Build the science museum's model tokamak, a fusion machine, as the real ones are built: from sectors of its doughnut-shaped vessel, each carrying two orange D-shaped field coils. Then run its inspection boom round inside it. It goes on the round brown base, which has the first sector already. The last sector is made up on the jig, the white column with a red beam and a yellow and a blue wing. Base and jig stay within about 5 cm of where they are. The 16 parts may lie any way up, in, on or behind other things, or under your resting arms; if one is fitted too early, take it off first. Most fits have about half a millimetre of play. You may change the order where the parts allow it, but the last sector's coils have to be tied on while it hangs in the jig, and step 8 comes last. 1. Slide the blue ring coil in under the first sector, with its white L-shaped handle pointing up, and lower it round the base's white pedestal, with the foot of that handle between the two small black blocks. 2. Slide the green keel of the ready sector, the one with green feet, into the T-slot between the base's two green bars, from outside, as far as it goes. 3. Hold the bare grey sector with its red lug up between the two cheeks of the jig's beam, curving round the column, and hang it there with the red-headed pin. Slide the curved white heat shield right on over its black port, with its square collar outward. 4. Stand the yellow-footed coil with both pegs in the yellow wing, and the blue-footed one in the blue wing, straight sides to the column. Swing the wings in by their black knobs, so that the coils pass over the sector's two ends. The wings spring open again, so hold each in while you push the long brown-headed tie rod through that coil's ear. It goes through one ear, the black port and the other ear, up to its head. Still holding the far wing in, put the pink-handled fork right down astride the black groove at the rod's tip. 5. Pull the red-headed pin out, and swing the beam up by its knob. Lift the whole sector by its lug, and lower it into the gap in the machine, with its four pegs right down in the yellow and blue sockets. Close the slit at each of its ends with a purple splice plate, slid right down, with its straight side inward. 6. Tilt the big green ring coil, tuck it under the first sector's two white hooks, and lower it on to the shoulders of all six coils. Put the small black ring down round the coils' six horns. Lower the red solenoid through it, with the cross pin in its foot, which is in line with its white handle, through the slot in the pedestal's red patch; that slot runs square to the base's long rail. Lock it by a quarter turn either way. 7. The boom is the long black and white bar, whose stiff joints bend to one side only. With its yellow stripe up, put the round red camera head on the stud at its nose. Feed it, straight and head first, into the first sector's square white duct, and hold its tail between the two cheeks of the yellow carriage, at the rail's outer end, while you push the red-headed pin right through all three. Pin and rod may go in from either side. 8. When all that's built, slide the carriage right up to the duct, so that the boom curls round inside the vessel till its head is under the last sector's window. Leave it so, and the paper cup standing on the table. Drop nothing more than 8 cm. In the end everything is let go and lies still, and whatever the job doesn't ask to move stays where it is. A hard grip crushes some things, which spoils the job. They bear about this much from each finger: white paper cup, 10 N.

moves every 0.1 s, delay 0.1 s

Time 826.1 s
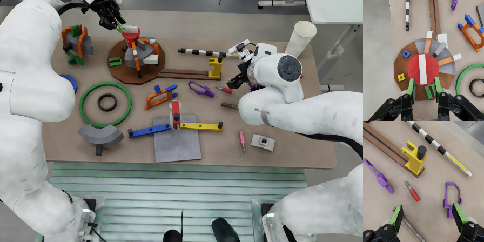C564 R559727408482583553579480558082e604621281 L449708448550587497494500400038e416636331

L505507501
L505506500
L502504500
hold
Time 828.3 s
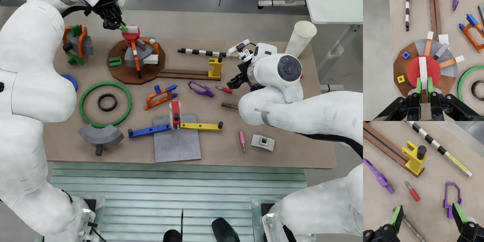C564 R559727408482583553579480558082e604621281 L451710448550587498497500400013e416635330

L501500493501474500490
L501500492501475501490
L502500493500475501490
L502500493500475501490
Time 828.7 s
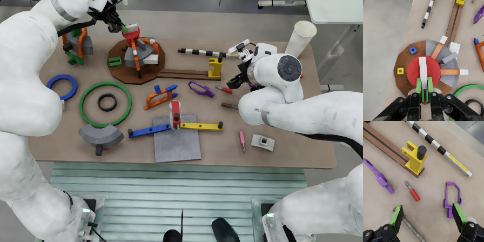C564 R559727408482583553579480558082e604621281 L451710447547586517533500406013e412629320

L501499494500476500490
L502499495500475500490
L503499495500475501490
L503499494500475501490
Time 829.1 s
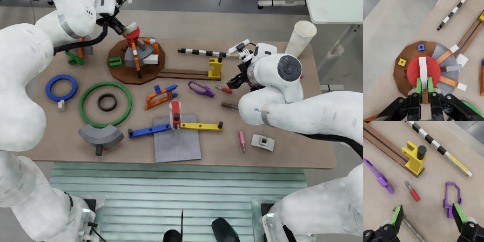C564 R559727408482583553579480558082e604621281 L452710446539586532565500424013e408626312

L503499494500475501490
L503499495500475501490
L503499496500475501490
L503499497500475501490
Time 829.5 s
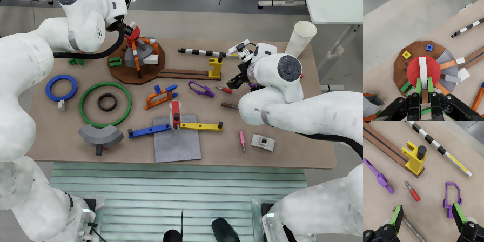C564 R559727408482583553579480558082e604621281 L453710444524587543588500452013e405625308

L503499498501475501490
L503499499501475501490
L502499499501479501490
L502499500500484501490
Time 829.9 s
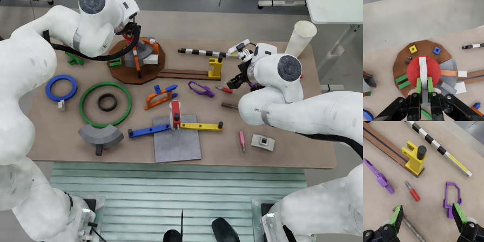C564 R559727408482583553579480558082e604621281 L455710443508587549599500485013e406625307

L501495500500492501490
L500491500
L499486500
L499482500
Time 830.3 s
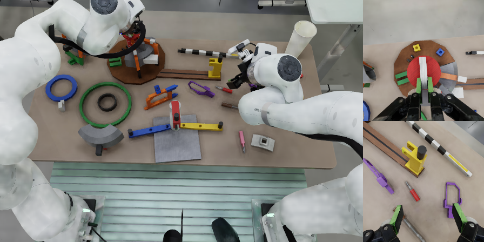C564 R559727408482583553579480558082e604621281 L455709443502587550600501495013e407625307

L499486500
L500493500
L501496501
L501496501
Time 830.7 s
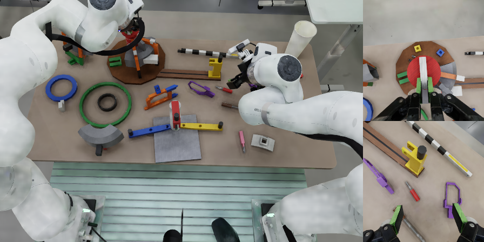C564 R559727408482583553579480558082e604621281 L455706443501587550600501495013e406624306

L501496501
L501496501
L500496501
L500498500
hold
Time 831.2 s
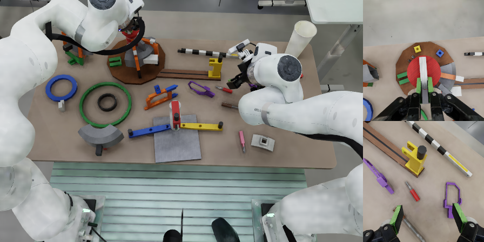C564 R559727408482583553579480558082e604621281 L455706443502587550600501495013e406624306

hold
hold
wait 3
L495490504497497500490
L491479509495494501490
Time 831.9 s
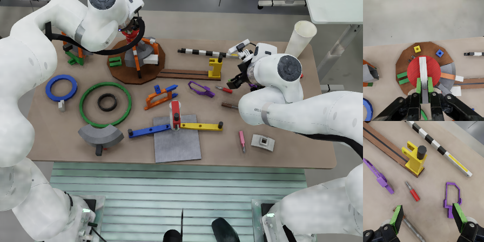C564 R559727408482583553579480558082e604621281 L455705443501587550600501496013e406625307

L476480507484484503490
L465492501475477503490
L456506486469474501490
L455509477469474497490
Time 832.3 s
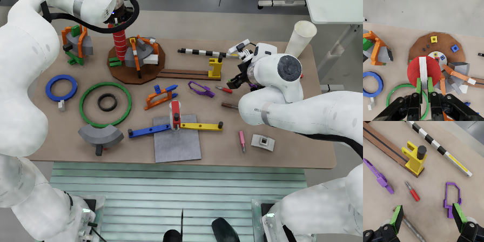C564 R559727408482583553579480558082e604621281 L443701443489596524598505521013e410627313

L450515462469475492490
L450515461470476488490
L451517458473478485490
L453518457475479483490
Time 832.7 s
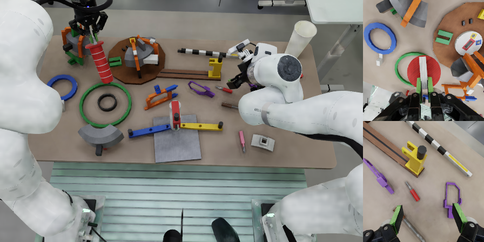C564 R559727408482583553579480558082e604621281 L422707427501598478584511553013e411631323

L454518458479481481490
L453518457481482479490
L452518458485483479490
L453518459487484478490
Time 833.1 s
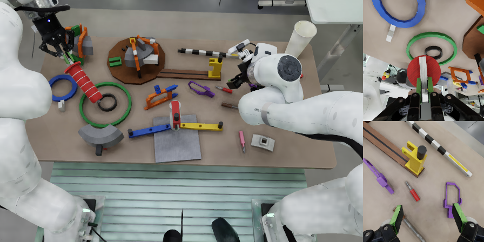C564 R559727408482583553579480558082e604621281 L401714409536582455569509572013e403632327

L455519458490484477490
L454520458491485476490
L456523457495491485490
L458524456498497494490
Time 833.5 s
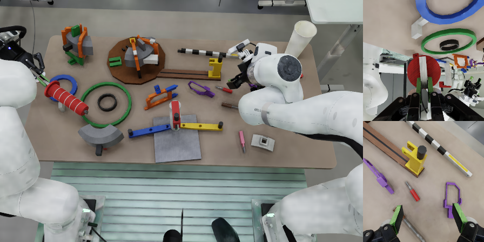C564 R559727408482583553579480558082e604621281 L381723390568559457553501585013e394634330

L477525461
L491525463
L504521476
L509514486
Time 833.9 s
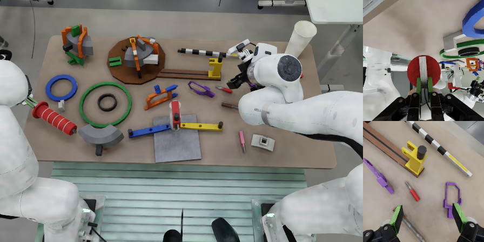C564 R559727408482583553579480558082e604621281 L372733375571557457552500586013e391634329

L507504496
L503501498
hold
hold
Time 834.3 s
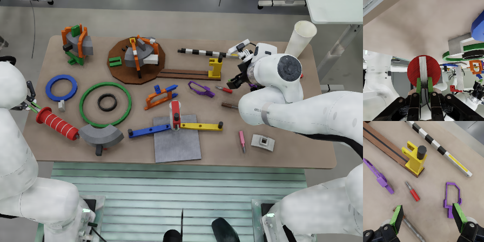C564 R559727408482583553579480558082e604621281 L374736373570557457552500586013e391633327

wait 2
L500505499
L500511500
L499515500
L500512501500501499490
L500508501
